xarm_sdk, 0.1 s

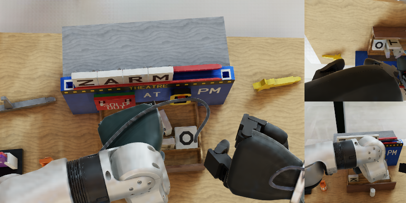R 302 -140 185, 51 4 -86, -10 100 -1, 39, tips -28 54 126, -28 101 124, -58 39 54. L 309 -15 155, 5 -29 -96, 100 8 2, 21, tips 13 66 125, 12 89 123, 46 35 50. Camera 144 -8 880, 31 0 -95, 2 -100 0
right.set_servo_cartesian([301.9, -140.0, 185.0, -179.5, 30.7, -174.1])
right.set_gripper_position(343)
right.move_thumb(-27.7, 54.0, 126.0)
right.move_index(-28.0, 101.2, 124.0)
right.move_middle(-57.8, 39.1, 53.5)
left.set_servo_cartesian([309.1, -14.8, 155.0, 178.5, 17.1, 94.0])
left.set_gripper_position(190)
left.move_thumb(13.1, 65.9, 124.8)
left.move_index(11.9, 89.2, 122.9)
left.move_middle(46.4, 34.9, 50.4)

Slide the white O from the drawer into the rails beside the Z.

right.set_servo_cartesian([302.6, -143.7, 185.9, -179.5, 31.3, -174.6])
right.set_gripper_position(399)
right.move_thumb(-27.6, 54.6, 126.0)
right.move_index(-27.8, 100.4, 123.9)
left.set_servo_cartesian([309.8, -14.5, 155.3, 178.6, 17.0, 95.3])
left.set_gripper_position(235)
left.move_thumb(13.0, 66.5, 124.6)
left.move_index(11.7, 88.5, 122.7)
